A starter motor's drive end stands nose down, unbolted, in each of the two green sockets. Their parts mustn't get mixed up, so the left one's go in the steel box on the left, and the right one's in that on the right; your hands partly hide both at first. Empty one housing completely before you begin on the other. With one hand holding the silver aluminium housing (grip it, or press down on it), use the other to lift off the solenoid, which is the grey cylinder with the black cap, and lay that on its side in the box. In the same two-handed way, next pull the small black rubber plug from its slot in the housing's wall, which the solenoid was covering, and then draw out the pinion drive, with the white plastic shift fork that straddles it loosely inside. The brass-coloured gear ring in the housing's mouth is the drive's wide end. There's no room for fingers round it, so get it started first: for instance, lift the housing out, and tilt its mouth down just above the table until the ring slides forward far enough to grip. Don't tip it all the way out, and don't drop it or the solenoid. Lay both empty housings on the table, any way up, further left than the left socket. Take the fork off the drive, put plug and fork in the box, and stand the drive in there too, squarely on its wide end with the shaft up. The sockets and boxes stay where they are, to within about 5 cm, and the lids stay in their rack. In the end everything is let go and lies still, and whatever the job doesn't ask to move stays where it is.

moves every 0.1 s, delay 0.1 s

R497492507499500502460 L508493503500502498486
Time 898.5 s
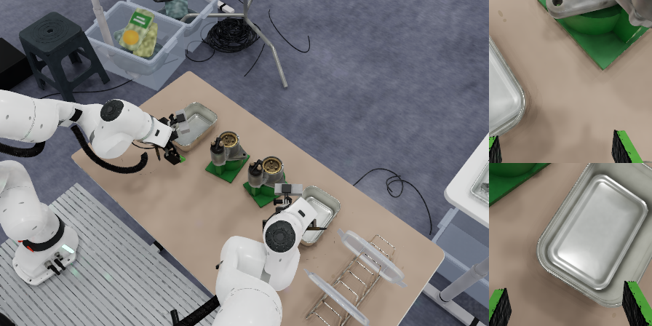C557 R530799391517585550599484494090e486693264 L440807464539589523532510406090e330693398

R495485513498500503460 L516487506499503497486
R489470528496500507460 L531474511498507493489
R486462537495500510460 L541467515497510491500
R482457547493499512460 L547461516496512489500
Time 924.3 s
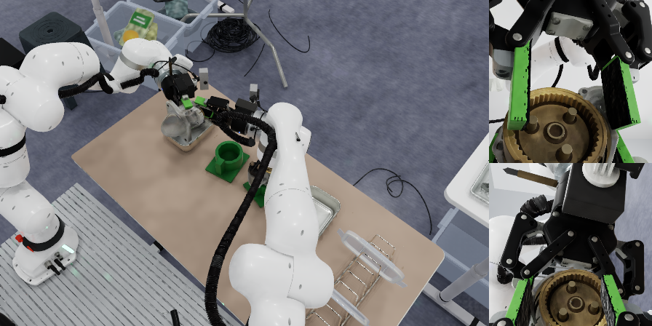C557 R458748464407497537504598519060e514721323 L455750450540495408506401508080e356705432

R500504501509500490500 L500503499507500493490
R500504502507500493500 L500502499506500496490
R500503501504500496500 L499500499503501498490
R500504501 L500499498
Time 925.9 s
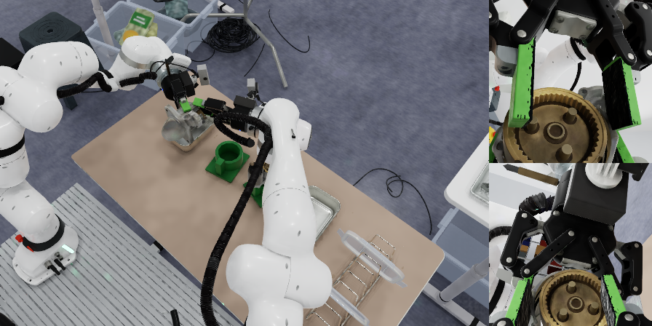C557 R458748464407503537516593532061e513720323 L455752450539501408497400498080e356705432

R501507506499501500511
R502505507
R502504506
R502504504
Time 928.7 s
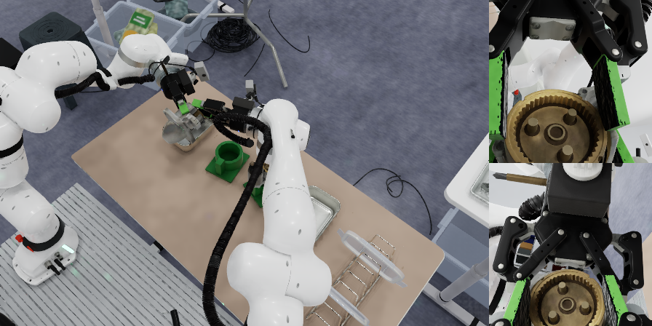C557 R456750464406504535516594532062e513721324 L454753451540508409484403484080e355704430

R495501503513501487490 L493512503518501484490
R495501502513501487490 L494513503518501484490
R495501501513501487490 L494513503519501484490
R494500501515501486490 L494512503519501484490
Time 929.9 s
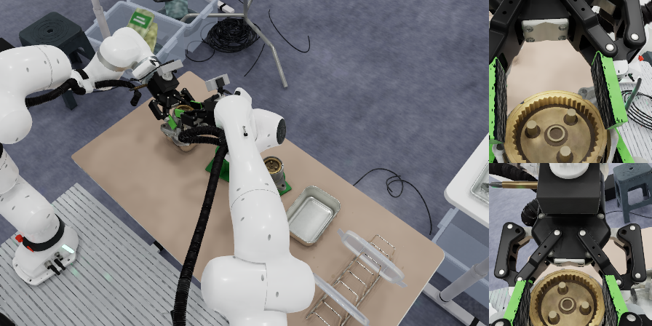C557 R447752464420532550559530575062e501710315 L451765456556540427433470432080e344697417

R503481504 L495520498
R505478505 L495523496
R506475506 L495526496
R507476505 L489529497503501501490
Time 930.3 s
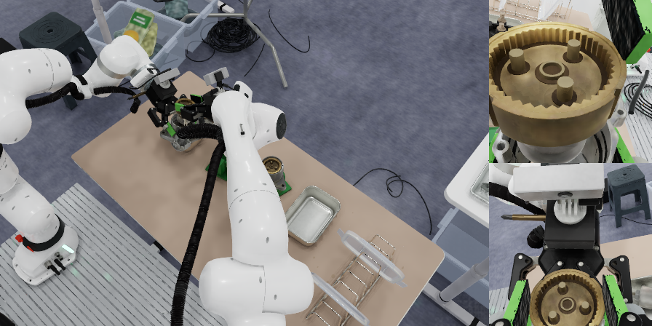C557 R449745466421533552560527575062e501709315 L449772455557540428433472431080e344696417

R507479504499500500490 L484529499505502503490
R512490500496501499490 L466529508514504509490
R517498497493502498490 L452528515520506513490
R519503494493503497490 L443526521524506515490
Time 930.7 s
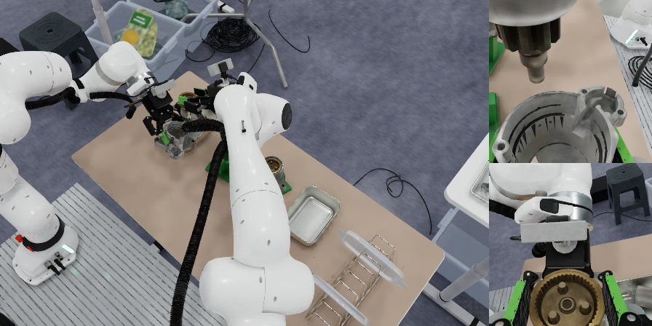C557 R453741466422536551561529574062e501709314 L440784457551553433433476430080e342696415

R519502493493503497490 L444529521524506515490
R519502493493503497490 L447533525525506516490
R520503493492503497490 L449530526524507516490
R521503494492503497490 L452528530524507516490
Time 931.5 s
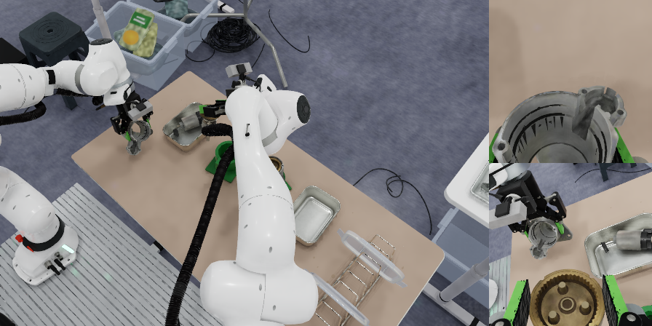C557 R468746461429552547569537562062e502707311 L402806479512597478429493430080e332693402

R502496500 L495528505503502502490
R500495501 L500522501
R500495501 L500515502501503500490
R501495501 L499507501501503501490
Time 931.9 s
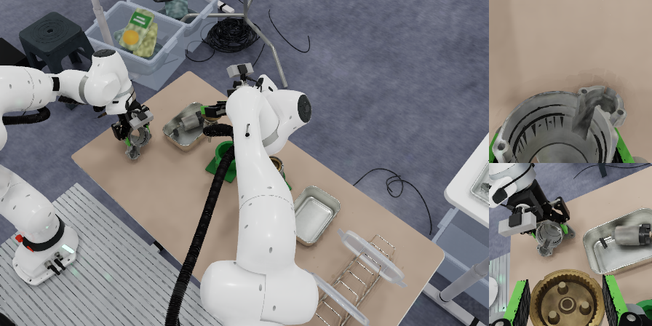C557 R468746460429553547569538561062e502707311 L399815480509598482429493430080e334694404

R501496501 L499506501
L499505502
L499503502
L499503502
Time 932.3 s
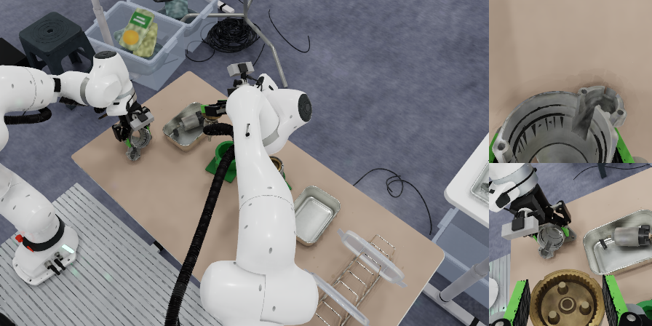C557 R469745460430553547569538561062e502707311 L400816480509598482429493430080e335694405

L499503502
L499503502
L499502501
L498501501
hold
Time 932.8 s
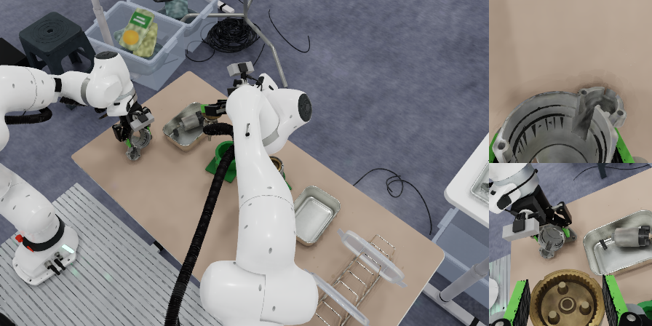C557 R469745460430553547569538561062e502707311 L400817480508598482428493431080e335694405

hold
hold
hold
L500501499500500500514
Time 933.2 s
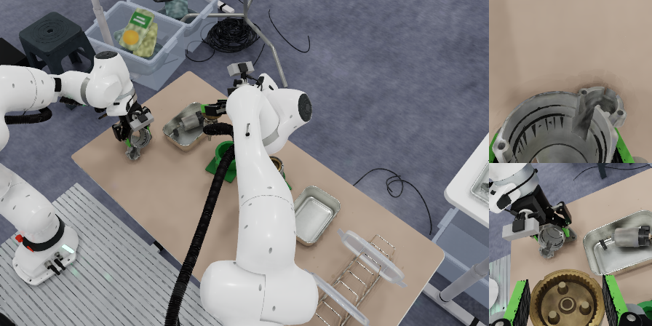C557 R469745460430553547569538561062e502707311 L399817481508598482428493431080e335694405

L500501499500500500511
L500489500500500500511
L500477501500500500505
L499460501
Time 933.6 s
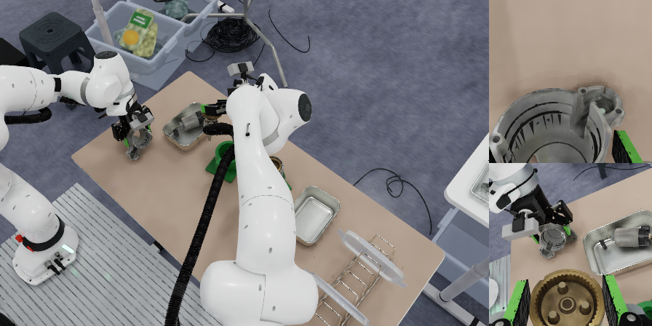C557 R469745460430553547569538561062e502707311 L399815481508598483427494432090e334694404

L498454501
R504507501 L506455496503502500500
R507514503499500499490 L512458491506505501500
R515530505498501499490 L529467477513511503460
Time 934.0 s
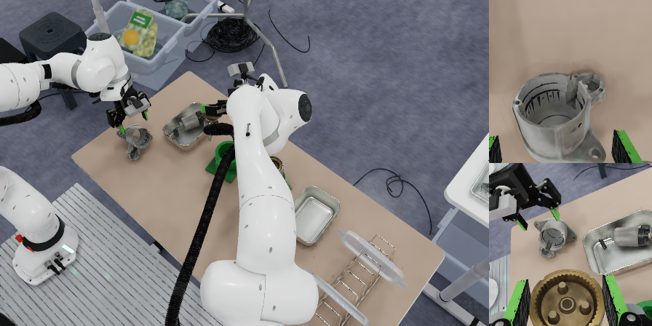C557 R469747461430553547569538561062e502707311 L401797481507599486425496433090e329693398

R519539506497501498490 L539472471518516505460
R517540505496501498490 L547477466521517505460
R512535504496501498490 L544479468521517505463
R504527503497501498490 L543480470521516504474
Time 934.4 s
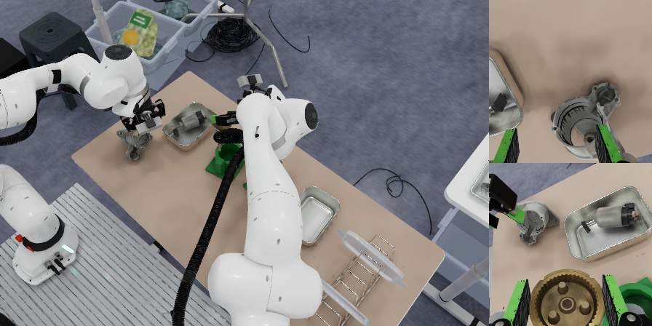C557 R476762463431557545571540558062e505711316 L417786469501599511411506454061e325694388

R500526502497502498490 L544481469521516504483
R494523501496502498490 L545483469521517504494
R492520500496501498490 L545484470521517505500
R486514498496501498490 L547487470521517504500
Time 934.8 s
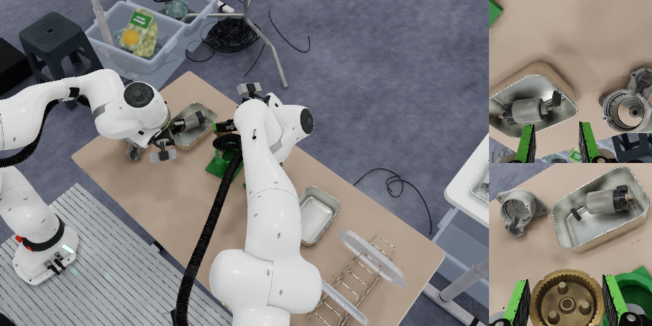C557 R475772464433560543573541555062e505713318 L436778456502591541402510482040e326695383

R483512497497502498490 L547489470521517504500
R478507496497502497490 L542491474519515504500
R477504495497501497490 L538492476517513503500
R484501496498501498490 L527494485512508502500
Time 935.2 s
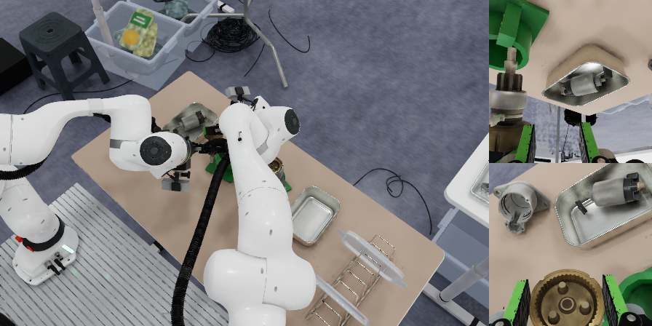C557 R467776463435564541575542552062e502713319 L455774443511576564401505511040e332695384

R491501497 L517497491508505501500
R498502497 L506498498503502501500
R499500498 L502498500
hold
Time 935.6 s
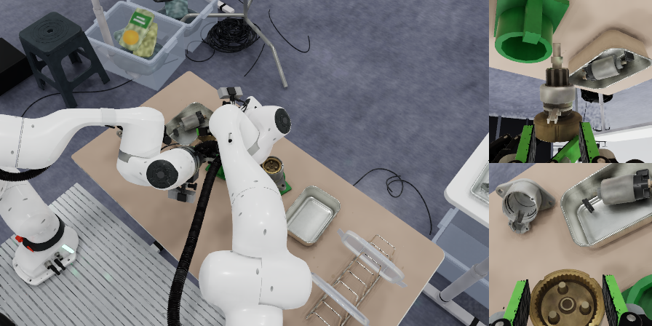C557 R463777462436565541575542551062e500712318 L461773440515570570402502518040e336694385

hold
hold
hold
L501504504500498501500
L503508510501496502500
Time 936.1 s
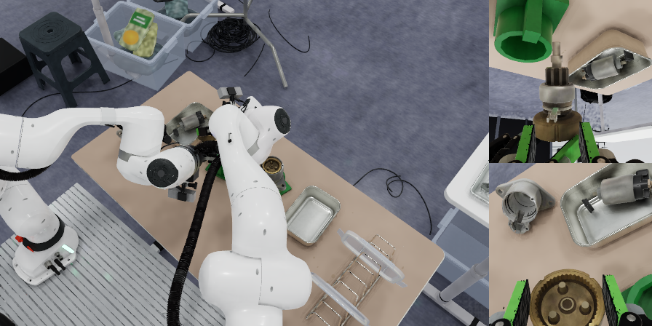C557 R463777462436565541575542550062e500712318 L461773440514570570402502518040e337694386

L506512515501495503500
L507512516501495503500
L505509513501496503460
L504507509502497502460
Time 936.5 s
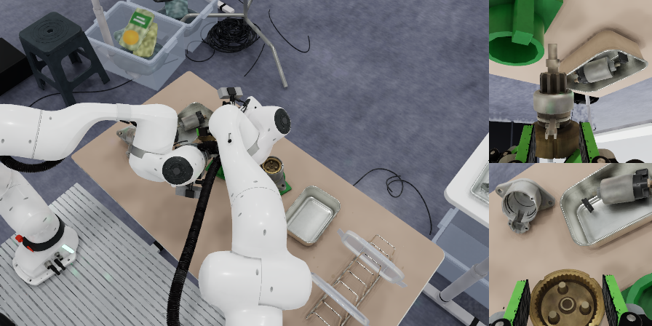C557 R463777462436565541576542550062e500712318 L463778446506570571401497511038e343695392

L503503504501498501464
L502501501501499500474
L500499501500500500484
L500499500501500500491
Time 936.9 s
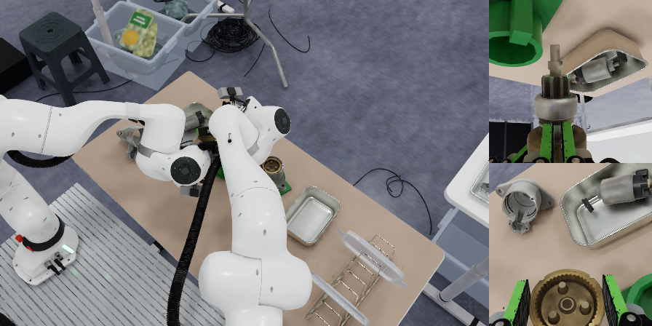C557 R463777462436565541576542550062e500712318 L464779447504569572401496509009e347695395

L499494493500500500491
L499489485500500500491
R501500500499500501490 L494484479500498499491
R503499500 L490484479500495499491
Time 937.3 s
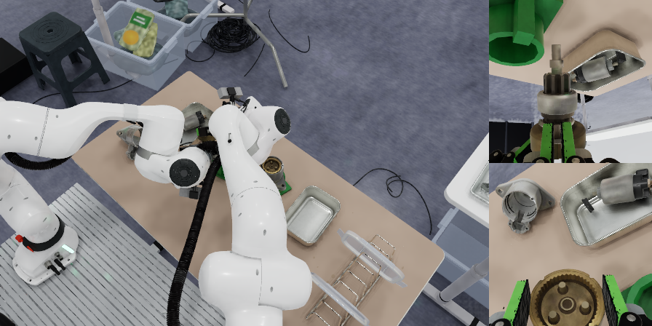C557 R463777462436565541576542550062e500712318 L464776443504569572400496509009e346695394

R507497499498501504490 L478490490499487496491
R510496498498502506490 L468495500498480494491
R513495496498502508490 L461499509497474493491
R515494496498503509490 L460500511497471492491
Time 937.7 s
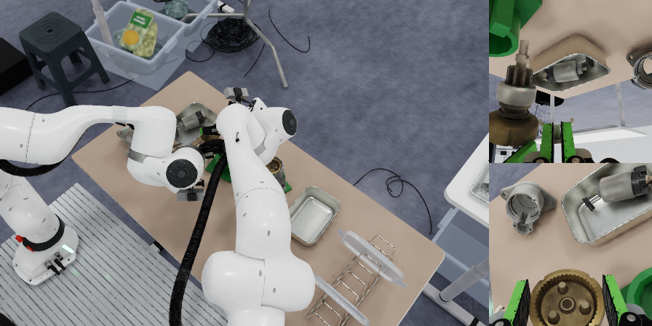C557 R466776461433562541574548547062e502712318 L453773441492571570401503486009e342695390

R515494496497503509490 L464502513497470491491
R515494495497503509490 L468503514497470491491
R513494495497503509490 L473504516497470491491
R514493496498503509490 L478505517497470491491
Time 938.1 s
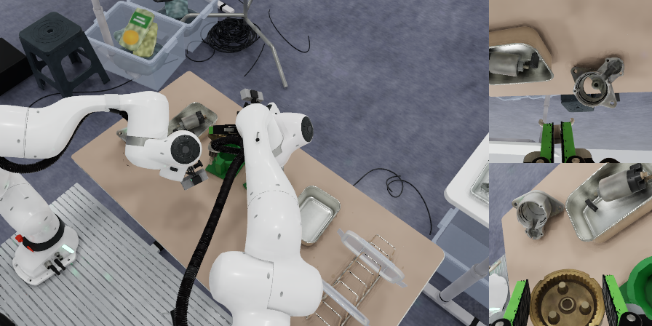C557 R473773459428555542569559541062e506712316 L438773446472576559419514444009e340694389

R514493495498502509490 L484508519497471491491
R514493495497503510490 L487510521497471492491
R515494495497503510490 L492511523497470492491
R515494496498503509490 L496512524496470491491
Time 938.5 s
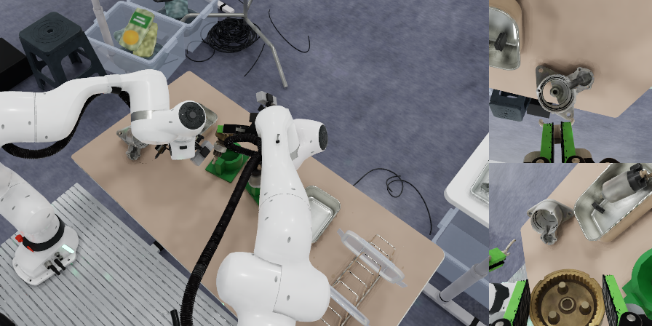C557 R480771458423546543562570536062e509712315 L431777455460583540453520414009e344695395

R514494496498503509490 L501514527497470491491
R514494496497503509490 L504514528497470491491
R514494496497503509490 L511517530497470491491
R514493496497503510490 L514517532497470491491
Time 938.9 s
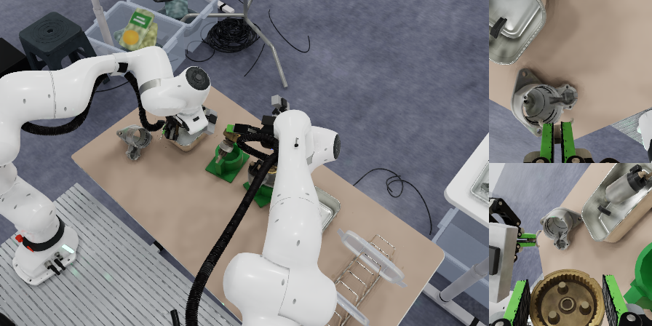C557 R486768456420538546554578530062e512712313 L431783467459590518500519402009e350697408

R515494496497503510490 L519520535497471491491
R514495496497502509490 L523521535497471491491
R515494497497503509490 L529522538497470491491
R514493497497503510490 L532523540496470491491
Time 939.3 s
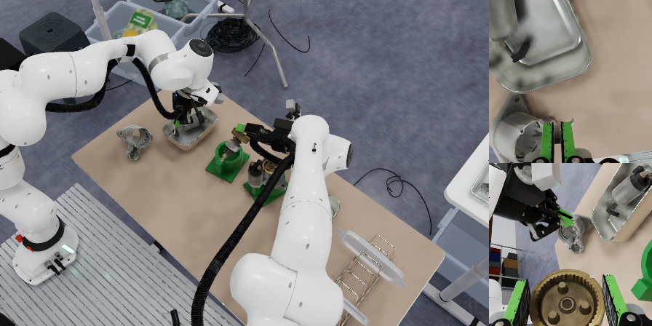C557 R493766454417530548545586524062e515712312 L439792482469595497545512411009e357703424

R513492497497503511490 L535526540497473492491
R512491497497503511490 L535528539497474492491
R506483500496505515490 L526532524499483495491
R501477502494507519490 L515535513499492498491
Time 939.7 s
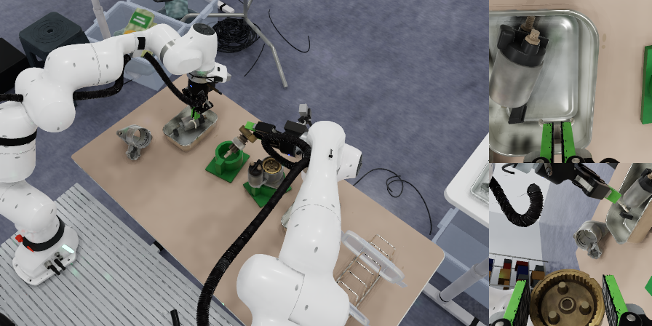C557 R498762453416518551532593518062e518712311 L452804498484597483576501435009e365714440

R496474504494507521490 L506534502500497500491
R495475504494507520490 L502531502
R496482503496505515490 L498521502
R498489501497504509490 L500512500
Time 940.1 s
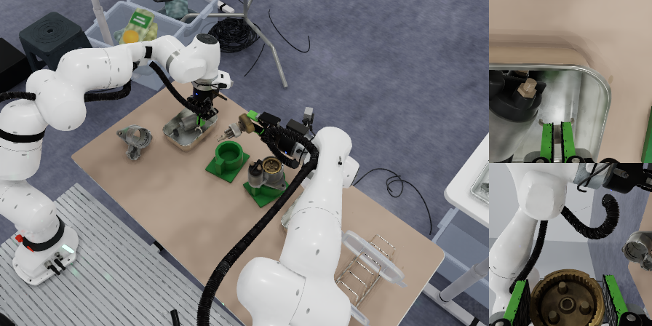C557 R497753455419500559506600508062e518711309 L454817500486597481579500439009e369719444

R500494501498502504490 L501503500
R500497500
hold
hold
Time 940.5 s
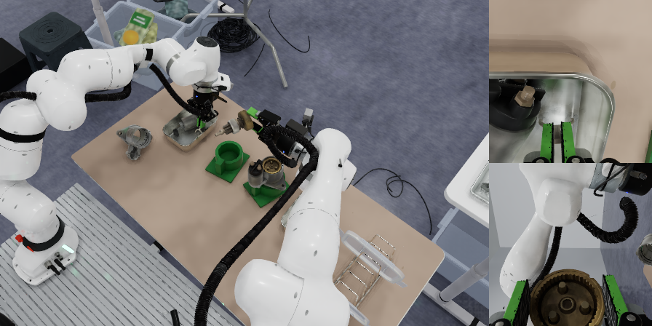C557 R497750455421497561501600506062e517710308 L454819500486597482579500439009e369719444

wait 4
L500500500500500500514
L500500500500500500511
R499494502499502505490 L500492500500500500511
R498488503497503510490 L500485500
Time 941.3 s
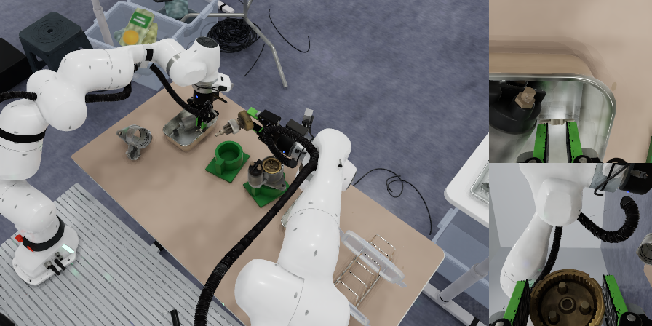C557 R497750455421496561499600505062e517710307 L454819500486597482579500439019e369719444

R496478504495506517490 L499471499
R496472505493509522490 L500463498
R496475504494509519490 L502459493503502496500
R496483502496506514490 L505460488506504493500
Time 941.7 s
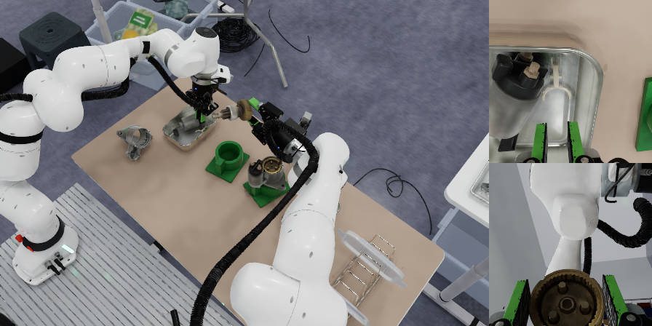C557 R496741457430482569474596499062e515708305 L455807500487598483579500439020e367715440

R499492501498503507490 L506457475512508486534
R502499501 L508454469516510482534
R501502500 L507450461519511478530
L507449458520512478521
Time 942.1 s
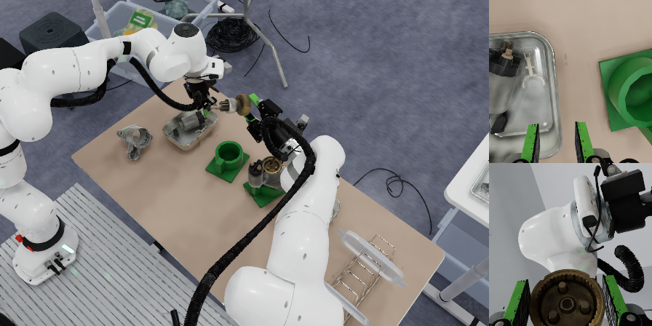C557 R495737458434477572465593497062e513706304 L460787491507600503570497429038e355702422

L508449459519512478511
L507450458519511479500
L507449457518511479500
L505450456518511479500
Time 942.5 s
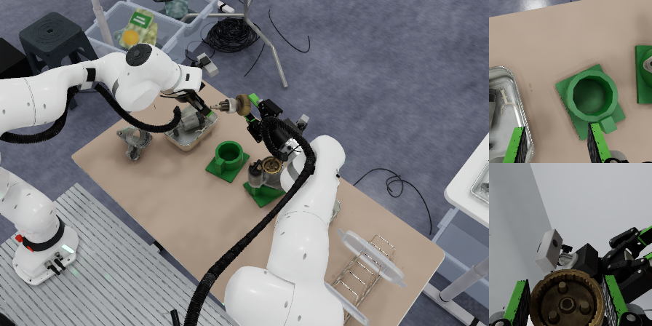C557 R495737458434477572465594497062e513706304 L464763473541587527556500417054e337694393

L503451456518511480500
L504451456518511480500
L504455457516510482500
L502458461515509483500
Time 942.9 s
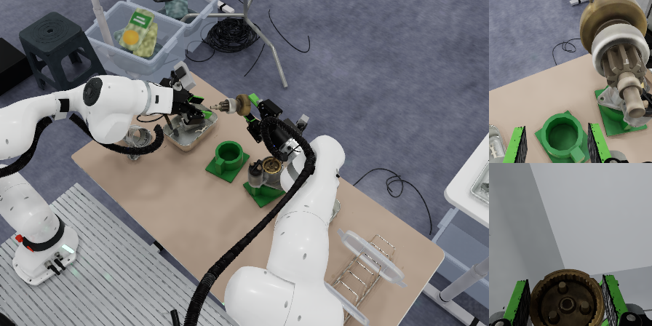C557 R495738458434477572465594497062e513706304 L467741454569561539543508410054e321697377

L503469472511507488500
L505479480508505491500
L515495497505503496500
L525505506502501498500
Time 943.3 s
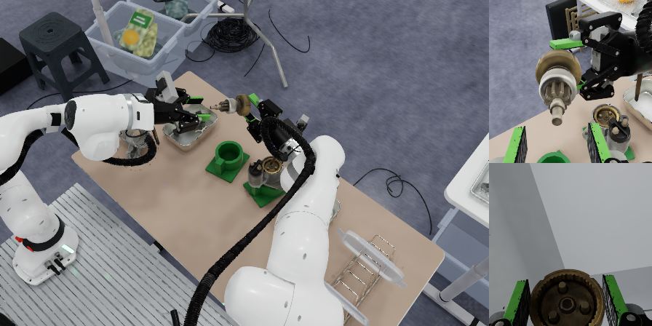C557 R495738458434477572465594497062e513706304 L469728443582542539536516408054e316698374

L527511513
L523505511
L515505506
L513505505
